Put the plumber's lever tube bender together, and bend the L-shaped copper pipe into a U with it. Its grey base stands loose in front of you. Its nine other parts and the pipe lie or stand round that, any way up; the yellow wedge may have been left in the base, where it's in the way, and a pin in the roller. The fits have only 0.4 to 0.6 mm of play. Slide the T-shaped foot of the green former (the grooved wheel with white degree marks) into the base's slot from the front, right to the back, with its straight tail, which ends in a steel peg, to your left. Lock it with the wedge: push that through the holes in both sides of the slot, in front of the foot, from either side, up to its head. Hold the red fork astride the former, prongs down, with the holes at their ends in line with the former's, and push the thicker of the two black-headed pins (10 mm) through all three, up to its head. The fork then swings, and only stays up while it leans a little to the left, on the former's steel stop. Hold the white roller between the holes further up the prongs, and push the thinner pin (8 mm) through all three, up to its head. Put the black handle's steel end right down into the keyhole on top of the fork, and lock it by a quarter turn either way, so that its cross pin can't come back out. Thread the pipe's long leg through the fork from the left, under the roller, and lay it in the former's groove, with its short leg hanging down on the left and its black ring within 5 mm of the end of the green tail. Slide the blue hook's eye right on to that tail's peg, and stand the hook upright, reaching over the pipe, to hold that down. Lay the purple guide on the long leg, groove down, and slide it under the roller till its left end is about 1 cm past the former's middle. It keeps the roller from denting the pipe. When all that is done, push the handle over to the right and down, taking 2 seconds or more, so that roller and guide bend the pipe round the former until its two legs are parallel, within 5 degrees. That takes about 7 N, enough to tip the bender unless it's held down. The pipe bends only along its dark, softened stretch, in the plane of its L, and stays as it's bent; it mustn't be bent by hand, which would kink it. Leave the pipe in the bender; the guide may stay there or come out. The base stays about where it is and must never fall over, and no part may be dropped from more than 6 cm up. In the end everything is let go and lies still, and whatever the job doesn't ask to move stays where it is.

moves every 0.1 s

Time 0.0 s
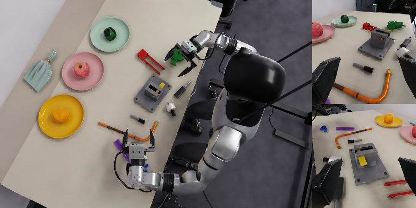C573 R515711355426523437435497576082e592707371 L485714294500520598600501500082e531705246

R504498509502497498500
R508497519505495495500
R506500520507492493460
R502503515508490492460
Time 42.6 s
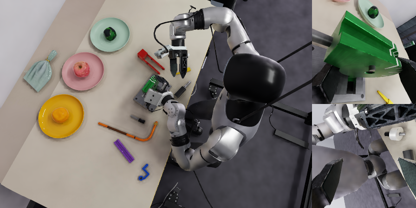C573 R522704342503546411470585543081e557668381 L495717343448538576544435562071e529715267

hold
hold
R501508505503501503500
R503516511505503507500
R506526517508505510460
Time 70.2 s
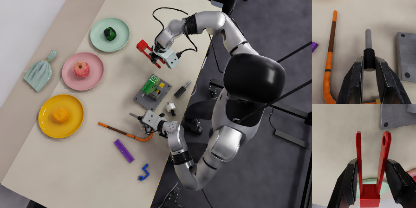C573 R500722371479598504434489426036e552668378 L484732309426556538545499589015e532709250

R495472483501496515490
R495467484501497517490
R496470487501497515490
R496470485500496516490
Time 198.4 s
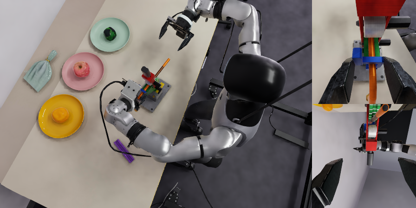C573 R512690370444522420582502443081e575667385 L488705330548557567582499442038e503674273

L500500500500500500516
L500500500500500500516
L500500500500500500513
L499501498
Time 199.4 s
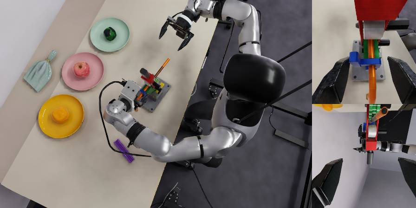C573 R512690370444522420582502443081e575667385 L487704329548557567581499442052e504674272

L490488486501496502500
L488486481503493504500
L489486479504491504500
L487496474505488502500
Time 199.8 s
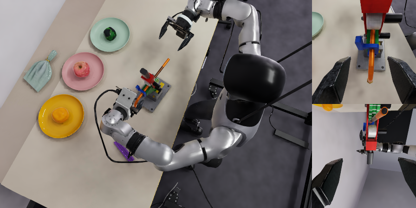C573 R512690370444522420582502443081e575667385 L483700323540557572586504449052e505671266

L488507471506486500500
L493508480505491499500
L493509481505491499500
L491513479506490498500
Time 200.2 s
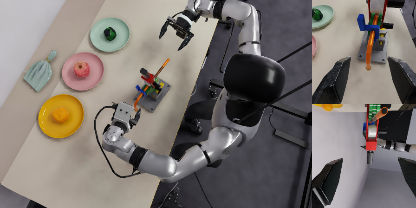C573 R512690370444522420582502443081e575667385 L479704312529553580593504464052e508673257

L490516475505488498500
L489515474506487499500
L488516471506485499500
L489513476505487499500
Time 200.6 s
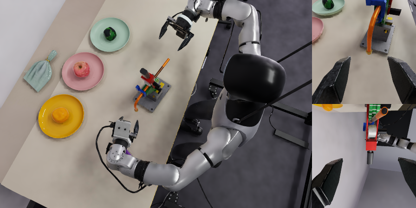C573 R512690370444522420582502443081e575667385 L476710304518548586597503478052e511677252

L491512475504485499500
L492515471503482499500
L494519467503479498500
L495518470504480498500
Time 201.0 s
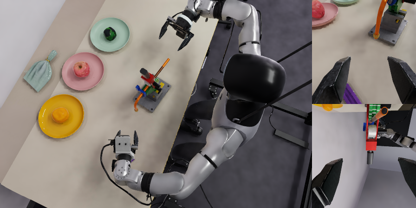C573 R512690370444522420582502443081e575667385 L474718292498545589600500502052e516679246

L496516470503479498500
L497516469502479499500
L501515470500479499500
L503515470498478499500
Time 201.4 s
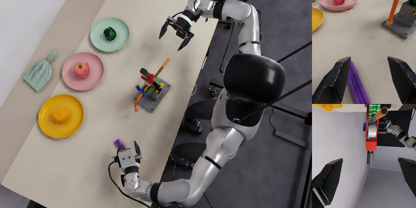C573 R512690370444522420582502443081e575667385 L473723283479543588597498524052e521678241

L506514472497478499500
L507514474497480499500
L506510482498486499500
L505509484497488499500
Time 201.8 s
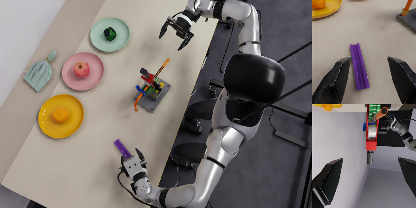C573 R512690370444522420582502443081e575667385 L474727275460546579589499546052e525674238

L506509483497489499500
L507510482496489498500
L506509484497491499500
L505507488497494499500
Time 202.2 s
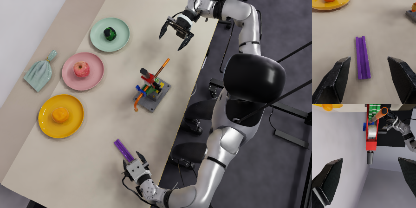C573 R512690370444522420582502443081e575667385 L475729271450548573582500557052e527672237

L504507489497494499500
L505507488497494498500
L506508486497494498500
L506508486497493498500
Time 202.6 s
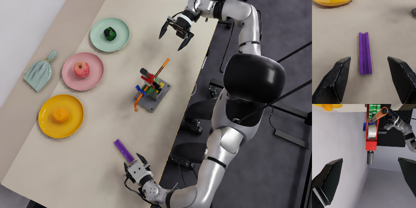C573 R512690370444522420582502443081e575667385 L476730269447548569579500561052e527672236

L505507487497494498500
L505506490497496498500
L505505492498498499500
L505505493
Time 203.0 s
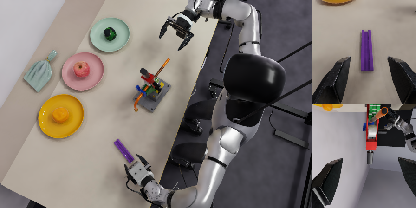C573 R512690370444522420582502443081e575667385 L476730268444549567576500564052e528672236

L504505493
L504505493497499498500
L504506493497499498500
L504505494
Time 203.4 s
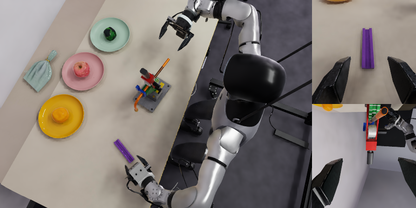C573 R512690370444522420582502443081e575667385 L477731266443550566576501565052e528672236

L503502497
L501501498
hold
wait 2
L496507505
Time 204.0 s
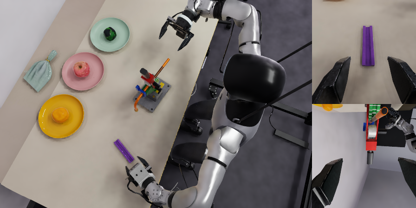C573 R512690370444522420582502443081e575667385 L477731266443551565576501565052e528671236

L492515510501500500500
L489519512
L489517510
L490513507500500500500
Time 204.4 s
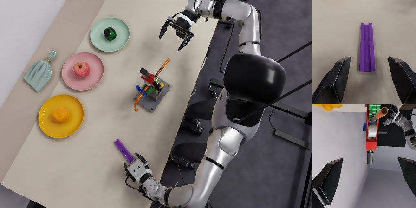C573 R512690370444522420582502443081e575667385 L474738270444550566576500565052e526678237

L492510507
L493508506
L494506506
L494505506
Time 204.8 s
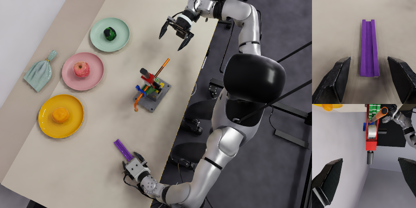C573 R512690370444522420582502443081e575667385 L472741271444551565575500566052e525682239

L496503505
L496504505
L496504506
L495504506
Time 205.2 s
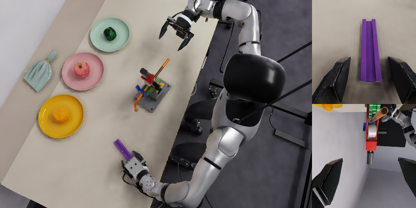C573 R512690370444522420582502443081e575667385 L471743272443550565575500566052e524684239

L497502504
L499502503
L501502503
L501502503
L501502503
L501502503
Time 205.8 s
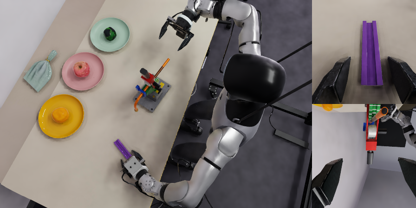C573 R512690370444522420582502443081e575667385 L470743273443550566576500565052e524684240

L501502502
L501502502
L501502501
L501502501
L501502500
L501502500
L501501500500500500460
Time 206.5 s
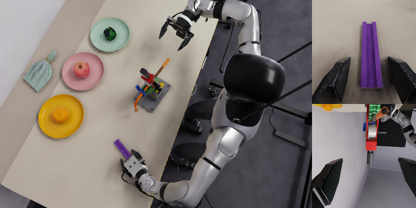C573 R512690370444522420582502443081e575667385 L470743273443549566576500566052e523684240

L502501500500500500460
L502501500500500499462
L502501499500500499477
L501501499500500499477
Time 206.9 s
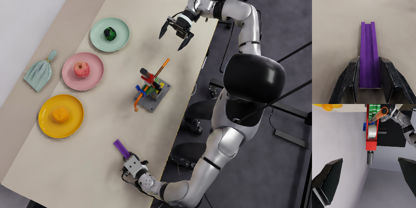C573 R512690370444522420582502443081e575667385 L470743273443549566576500566025e524684240

L501501499500500500477
L501491499
L501481499
L501473501
L496466503
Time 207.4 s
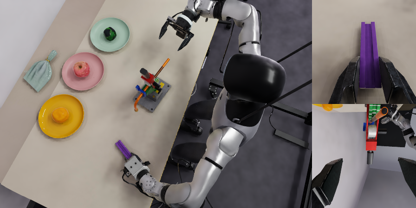C573 R512690370444522420582502443081e575667385 L472739272446553565576499565025e524680238

L494474504502500503490
L493483504502500503490
L493489502502499504490
L492489501502499505490
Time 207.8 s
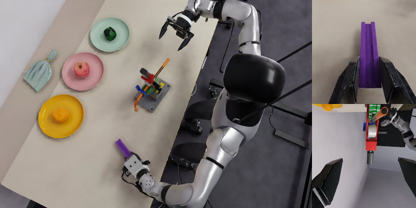C573 R512690370444522420582502443081e575667385 L473736273447553566577498564025e525676238

L492489500502499505490
L492489500502499505490
L493491500501499503490
L495494500
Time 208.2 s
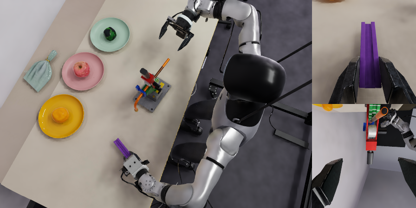C573 R512690370444522420582502443081e575667385 L471734273445551566576499565025e525676238

L497497500
hold
hold
L509492506502504498490
L518484511505508496490
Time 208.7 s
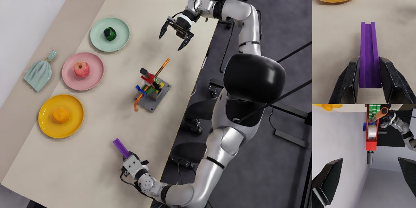C573 R512690370444522420582502443081e575667385 L472732273446550567577499564025e525674238

L526477519508511494490
L530476523509512492490
L528478521509511493490
R500496500497500499500 L528478521509512492490
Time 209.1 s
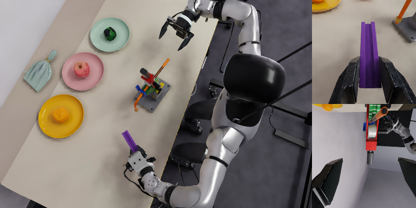C573 R512690370444522420582502443081e575667385 L481723279458547578584488553025e528667237

R500492500494501499500 L529477521509513492490
R500490500492501498500 L528477520508512493490
R500487496489502498462 L528478522509512492490
R501486493486502497462 L529477524509513491490
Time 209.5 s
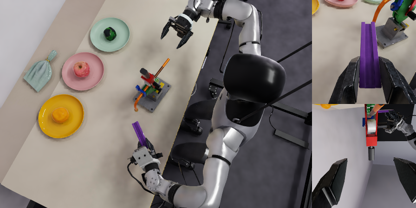C573 R512688369443516419581493442058e576667385 L489715286474542587589477539025e531662237

R501487492486502498476 L524480521508512492490
R503493484485502497494 L524480523508512492490
R505498476484502497500 L525479525509513491490
R505500477486501497500 L521483521508511492490
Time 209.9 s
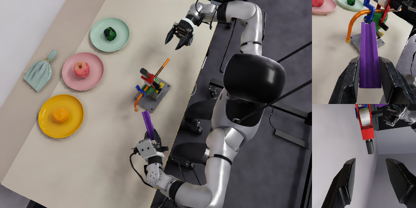C573 R513686365441506419579482441043e579666385 L496708293488536593591467525025e532659237

R505502473486502497500 L521483522508512492490
R507506470484503496500 L522480524509513492490
R507505473486502497500 L520483522508512493490
R507504472485502498500 L520483524508513491490
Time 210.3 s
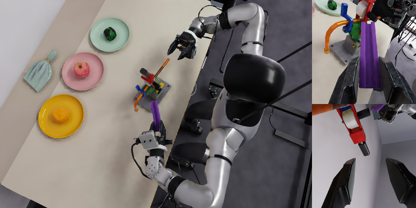C573 R515688354439493421576468444043e581668385 L503701300504527596590458508025e531660237

R507505469484503497500 L521481528509515490490
R507505474486502497500 L517485522508512492490
R506501473485501497500 L515486523508512492490
R506501473484502497500 L514485527508513492490
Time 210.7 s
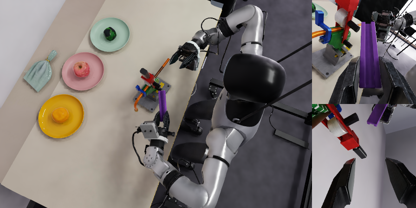C573 R517689345436483425573456448043e581670385 L508695309521516597586450490025e528664238

R506501477486501497500 L512487523507511494490
R506499481488501498500 L509490518505509495490
R506499483489501498500 L508491517505508495490
R507499482489501497500 L508489519506509495490
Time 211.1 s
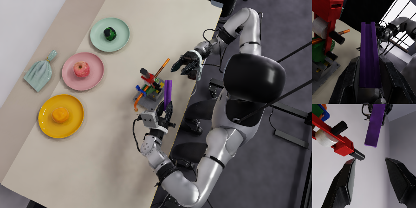C573 R518689339433474431570446453043e580674386 L511692316533507594581446476025e522669240

R506498484491500498500 L506491516505507495490
R505498489494499499500 L504494510503505497490
R505499490495499499500 L504494508503504498490
R505500491495499499500 L505494508503504498490
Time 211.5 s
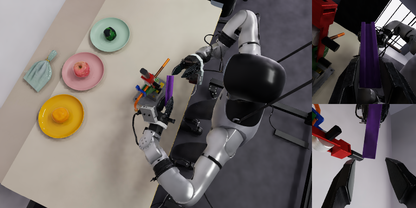C573 R519689337432470433569442456043e579677386 L512690319538503593577444470025e519672242

R506500489494499498500 L506493509504505498490e494513505
R505500490495499499500 L505493509503505498490e494514505
R506499490495499499500 L504493509503505499490
R505499490495499499500 L504492509503505500490
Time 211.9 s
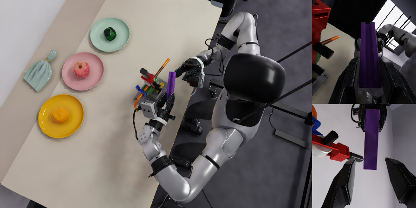C573 R519689335431467435568440458043e578679385 L513689322542499591574442466025e518675244

R505499492496499499500 L504495506502503500490
R505499494497498499500 L503497503
R505499495 L502497502
R505499495 L502497501
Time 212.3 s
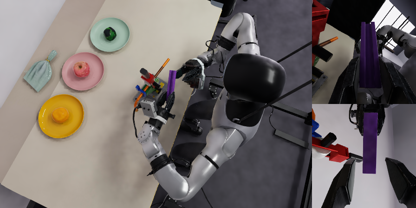C573 R519689334431466436567438459043e578680385 L513688323543498590573442464025e517676245

R504500496 L502497501
R504500496 L503497502
R503500496 L502498501
R503500497 L502499501
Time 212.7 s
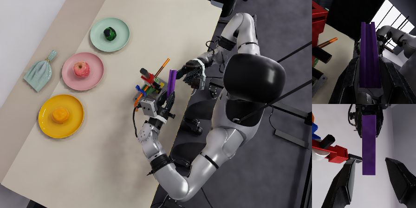C573 R520689333431466436567437461043e578680385 L514688323543498590573442464025e517676245

R502500498
hold
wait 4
R493496495501500500500
R487494490502499499500
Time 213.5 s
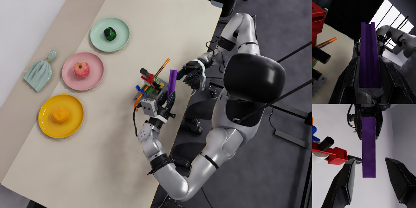C573 R519688332432467435567437461043e577680385 L514688323544498590573442463025e517677245

R487493491
R489494492
R490495493
R490494493
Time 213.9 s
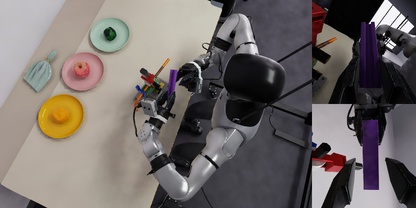C573 R516687328432468434567436462043e573681385 L514688323544498590573442463025e517677245

R491493495
R493494496
R493495496
R493495496
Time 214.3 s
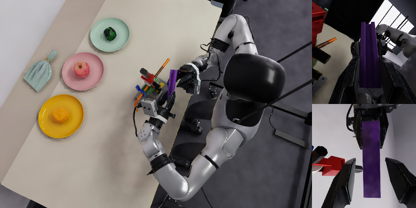C573 R514686326432468434567436462043e571681385 L514688323544498590573442463025e517677245

R492494496
R494495498
R496497500
R497497501
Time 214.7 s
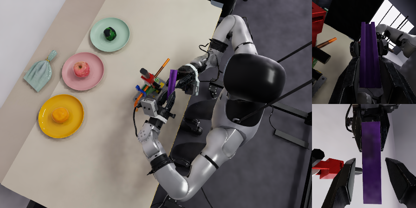C573 R513685325432468434567436462043e570682384 L514688323544498590573442463025e517677245

R498497501
R498497501
R498497500
R498497500
R499498500
hold
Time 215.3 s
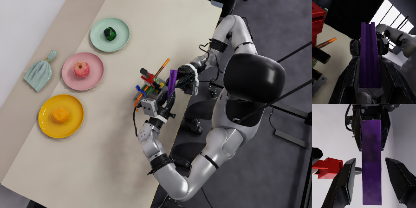C573 R512685325432468434567437461043e569681384 L514688323544498590573442463025e517677245

hold
hold
R500500501501500500460
R500500501501500500460
R500500501500500500472
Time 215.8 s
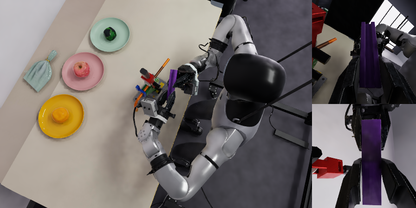C573 R512684325432468434568438461025e569681384 L514688323544497590573443463025e517677245

R500501500500500499476
R500501500500500499476
R500501500500500499476
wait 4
L500500500500500500515
L500500500500500500515
L499500500500500500512
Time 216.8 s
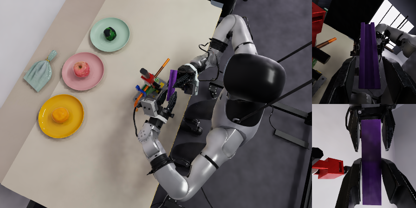C573 R512685325432469434567437461025e569681384 L514688323544498590573443463038e517677245

hold
hold
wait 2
L497500493
L493500486
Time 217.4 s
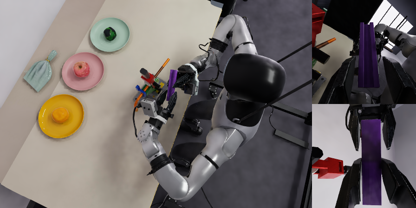C573 R512685325432469434567437461025e569681384 L514687323544497590573443462038e517676245

L489501477
L486502473
L486502474
L488501477
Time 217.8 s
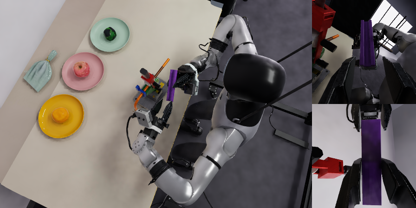C573 R512685325432469434567437461025e569681384 L510688315545497589572442462038e519674242

R499500507498501496490 L492501485
R498499514497503492490 L496502493
R497499522495506486490 L498502498e502505498
R497498525493507483490 L499502498e502506498
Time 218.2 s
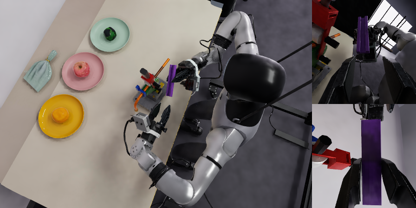C573 R511685332425474439557429459025e574676385 L508688311544497589572442462038e520674242

R497498527491507481490
R497499527491507480490 L499499500
R496499528491507480490
R496499528491507480490
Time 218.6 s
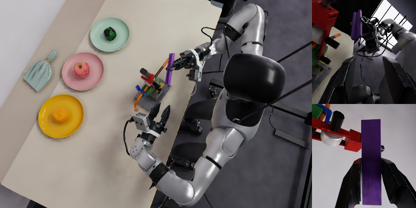C573 R510684342414488450535415461025e583667385 L508688311544497590573443462038e520675241

R497500528490507479490
R497501529490508479490
R497502528491508479490
R497503525491508479490
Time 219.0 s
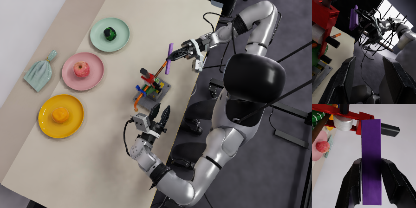C573 R510683352409505458510406468025e590661382 L508688311544497590573443463038e520675241

R499504519491508479490
R500505513491508479490
R502506508491508479490
R502506506490508479490 Le501507499
